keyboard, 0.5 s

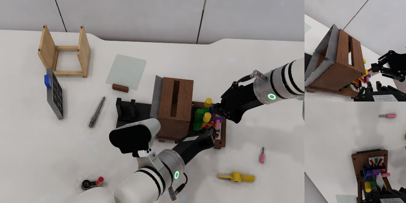R 147 650 315, -49 86 13, -23 2 -97, 6. L 117 651 261, 58 50 64, 72 -68 -13, 16. Camera 776, 0 89 46, 100 0 0

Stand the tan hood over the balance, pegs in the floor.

R> w1 x6 L> a59 r34 s1 i1 q2 j7 z5
